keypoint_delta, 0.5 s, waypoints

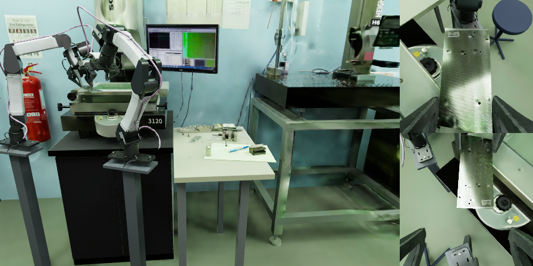R -445 164 1228, -49 80 35, 60 2 80, 81. L -543 203 1323, 47 77 -43, -60 -7 -79, 51. Camera 515, 0 32 95, 100 -1 0

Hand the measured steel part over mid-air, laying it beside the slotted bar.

R497499498496499507507496509 L493471487543493534494482467
